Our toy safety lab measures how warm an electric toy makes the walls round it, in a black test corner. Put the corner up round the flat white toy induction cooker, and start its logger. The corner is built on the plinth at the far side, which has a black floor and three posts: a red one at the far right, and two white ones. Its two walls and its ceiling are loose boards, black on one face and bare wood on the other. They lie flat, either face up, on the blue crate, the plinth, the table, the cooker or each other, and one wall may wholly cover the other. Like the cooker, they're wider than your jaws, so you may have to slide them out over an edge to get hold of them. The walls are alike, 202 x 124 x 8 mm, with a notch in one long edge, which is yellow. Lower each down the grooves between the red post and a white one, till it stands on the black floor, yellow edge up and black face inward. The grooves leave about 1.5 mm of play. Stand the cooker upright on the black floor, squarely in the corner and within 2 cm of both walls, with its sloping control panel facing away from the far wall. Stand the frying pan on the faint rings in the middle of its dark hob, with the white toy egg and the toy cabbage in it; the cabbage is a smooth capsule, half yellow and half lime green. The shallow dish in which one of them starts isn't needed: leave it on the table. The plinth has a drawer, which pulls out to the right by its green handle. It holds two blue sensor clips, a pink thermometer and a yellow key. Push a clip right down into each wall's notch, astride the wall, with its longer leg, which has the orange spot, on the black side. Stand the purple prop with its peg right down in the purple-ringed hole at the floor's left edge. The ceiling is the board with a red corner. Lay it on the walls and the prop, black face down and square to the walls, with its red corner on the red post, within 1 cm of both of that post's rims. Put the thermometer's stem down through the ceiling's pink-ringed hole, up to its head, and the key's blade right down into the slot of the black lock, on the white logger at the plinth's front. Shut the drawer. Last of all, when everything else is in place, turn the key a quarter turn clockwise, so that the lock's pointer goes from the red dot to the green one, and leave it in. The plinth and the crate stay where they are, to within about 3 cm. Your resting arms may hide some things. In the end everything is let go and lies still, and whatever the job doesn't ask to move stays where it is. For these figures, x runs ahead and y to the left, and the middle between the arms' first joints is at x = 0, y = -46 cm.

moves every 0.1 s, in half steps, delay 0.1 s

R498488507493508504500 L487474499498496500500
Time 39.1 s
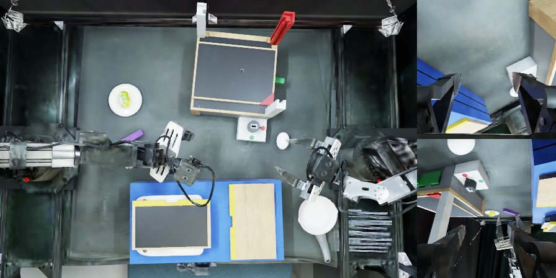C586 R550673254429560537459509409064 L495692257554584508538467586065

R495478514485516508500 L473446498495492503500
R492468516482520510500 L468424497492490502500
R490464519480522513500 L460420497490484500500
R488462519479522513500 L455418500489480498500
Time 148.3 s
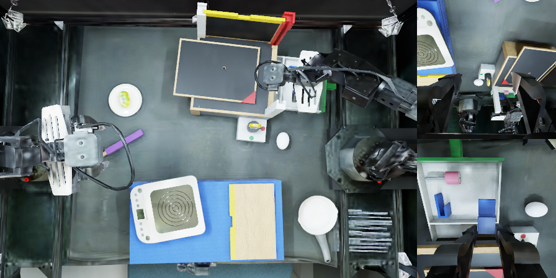C586 R566689295499600497490497401026 L454644257547587514490490599063

R482434492487502505490 L519496502524498505500
R477422489483502506490 L522496497528500506500
R484444492486502503490 L518494498519500504500
R479444489485502506490 L516494498521500503488
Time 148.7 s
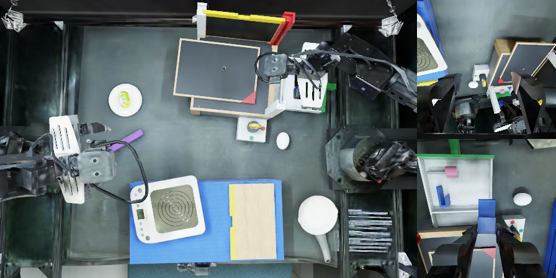C586 R563677294496599490490489401026 L457644256544586526490476597063

R472438486481502507490 L516496500523498503488
R468428485477502506490 L519498495528500504493
R477450489482502504490 L516496498521500501500
R470452487481502505490 L516494500521500501500
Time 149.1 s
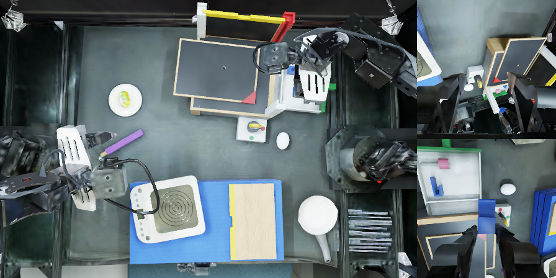C586 R559666291492598480490479403026 L460645256541584537492463593052

R463446484475504508490 L516494500523498503500
R457436482471504507490 L520496497528500504500
R470456487479504505490 L514494497521500501500
R464456486477504508490 L514494499521498501500
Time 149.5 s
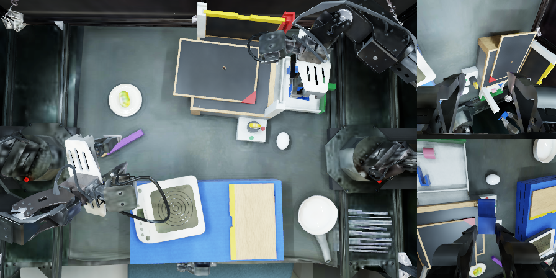C586 R553656288488594468491467406026 L462646255539579547494451587052

R455450482473504508490 L516494498525498502500
R450444481469504509490 L518494496530500503500
R443444479467504510490 L519494495532500503500
R439444478468504512490 L520494497532498503500
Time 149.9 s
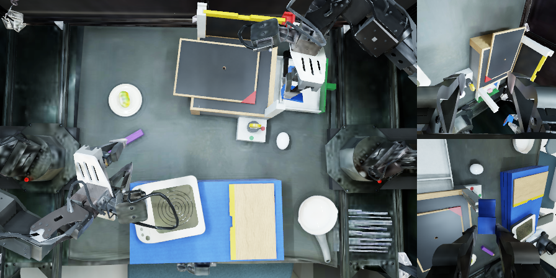C586 R545647285483587455491453412026 L465647254536573559496438579052

R442452479470504511490 L518494498529498501500
R439456476470504513490 L516494498531500501500
R432458473468504514490 L518494496533500502500
R434462473470502513490 L516494496529498501500
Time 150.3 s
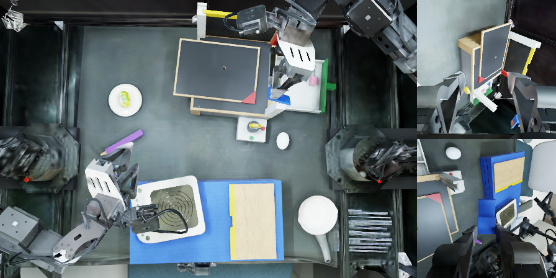C586 R535639282475577441491438422026 L468648253534562571499425566052

R429468470470502513490 L516492496529498501500
R424470467468502514490 L516492498531498501500
R427474468471502515490 L516492496531500499500
R423482469471502515490 L514492497529500499500
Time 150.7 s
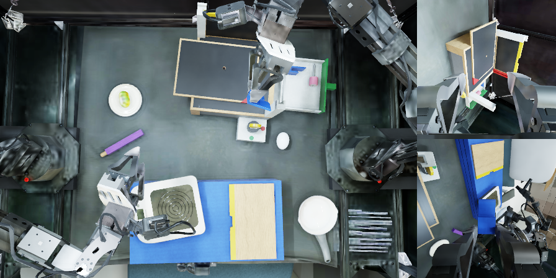C586 R525634279469565431493426433026 L470649252532552579503416554052

R418488468471502517490 L514492497529500499500
R414490467471502517490 L514492499531498499500
R443492475480502511490 L508490500520498497500
R443500475482502510490 L508490500520498497500
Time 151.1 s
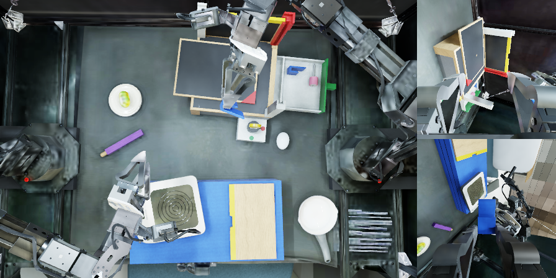C586 R510632274462549422499415447026 L473650252532537587506407537052

R433506477480502513490 L510488500522500499500
R419512472479502515490 L512490497529500499500
R441506475484500512490 L508490498520500497500
R443512477486500511490 L508490498522500499500
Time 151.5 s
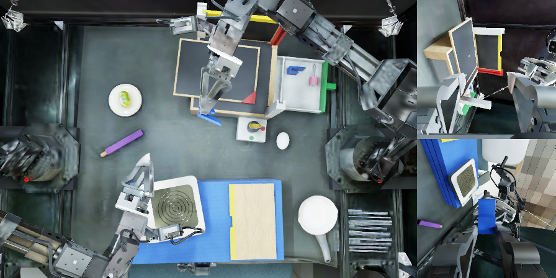C586 R499634271458538418503410456026 L475650251531526591509404525052

R437520478485502514490 L508490500524498498500
R426528474483502516490 L510492498529500499500
R447518476489500513490 L506490499520500497500
R450522479490500511490 L506490499520500499500
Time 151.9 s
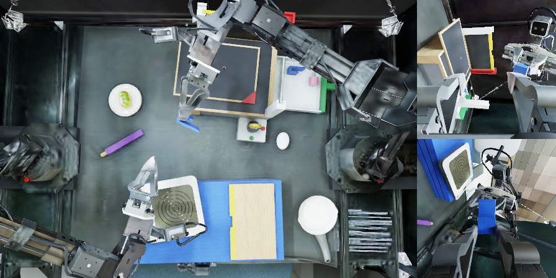C586 R490638269455530416508407463026 L477651251531516594511401513052

R448526482491502513490 L506490501522500499500
R449530483491502513490 L507490502524500498500
R455526482490502511490 L505490503522498499500
R470512485494500510490 L501490504516498498500
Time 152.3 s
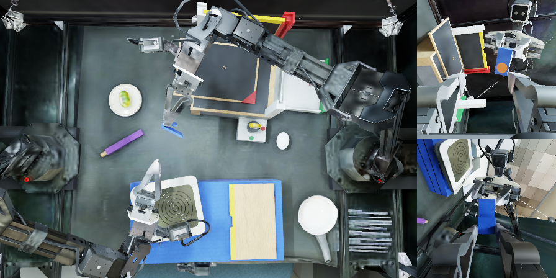C586 R481644267452523415512406467026 L479651250532506595512401502052

R483500490498500507490 L505492505525498500500
R494490493 L512492507535500502500
R497488495 L512490518533498502500
R499490494 L510488524527498500500
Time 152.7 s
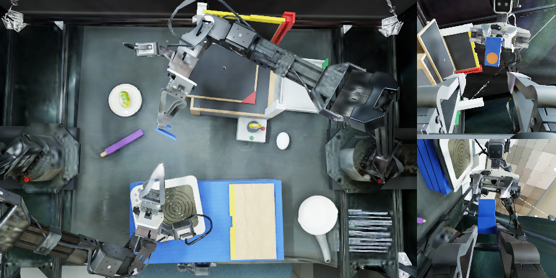C586 R478647266451521415514406469026 L481652249533491594515402486052

R499488494 L506484525520496499500
R499490494 L504486524516498500500
R501492494 L504486524516498500500
R501494496 L503486522516498500500
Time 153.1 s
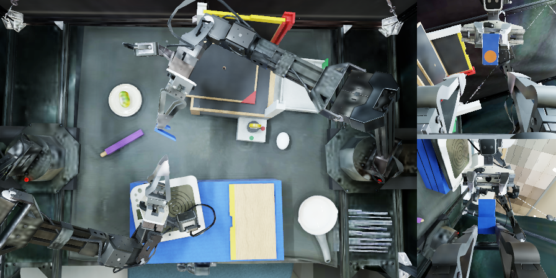C586 R477646265451520415515406470026 L484652252533482593516404475052

R500496500 L501488520512496499500
L495486515508496498500
L494488510505498497500
L494488508
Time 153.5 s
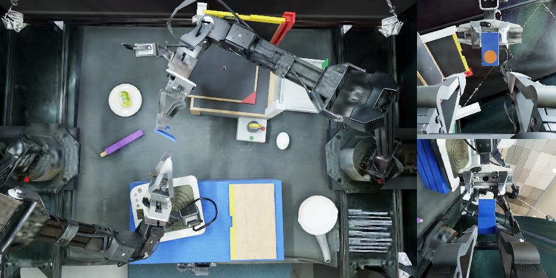C586 R477646265451519415515406470026 L485652253533478592517406471052

L494488510
L492488510
L494490508
L495490505
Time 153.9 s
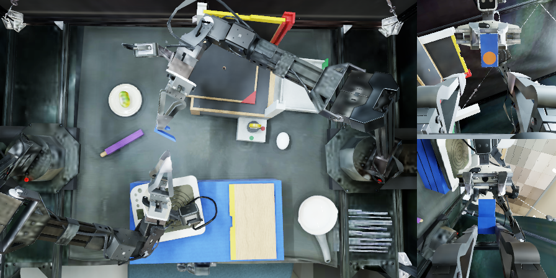C586 R477646265451519415515406470026 L485651254533476591517406469052

L497492503
L499492502
L499494502
L498494500
